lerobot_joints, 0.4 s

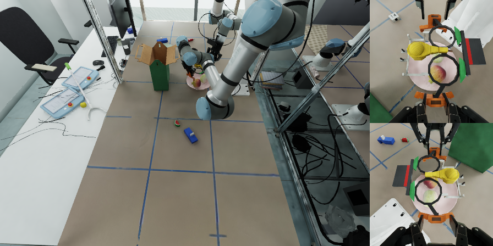R joints -1 -72 131 -88 70 47, 201 -79 170, 31 27 -91, 65 -76 -1, 62. L joints -34 -130 -103 -84 -128 69, 364 65 161, -23 -19 -96, -66 75 1, 39. Camera 388 1115 996, 1 -56 -83, -100 -3 1
{"right_j1.pos": -1.1, "right_j2.pos": -71.8, "right_j3.pos": 131.0, "right_j4.pos": -88.4, "right_j5.pos": 70.5, "right_j6.pos": 47.0, "right_grip.pos": 70, "left_j1.pos": -33.8, "left_j2.pos": -129.6, "left_j3.pos": -102.6, "left_j4.pos": -84.4, "left_j5.pos": -128.2, "left_j6.pos": 69.4, "left_grip.pos": 44}

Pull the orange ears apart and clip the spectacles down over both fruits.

{"right_j1.pos": -0.8, "right_j2.pos": -71.6, "right_j3.pos": 129.9, "right_j4.pos": -87.3, "right_j5.pos": 70.8, "right_j6.pos": 46.8, "right_grip.pos": 70, "left_j1.pos": -33.8, "left_j2.pos": -129.6, "left_j3.pos": -102.6, "left_j4.pos": -84.4, "left_j5.pos": -128.3, "left_j6.pos": 69.4, "left_grip.pos": 0}
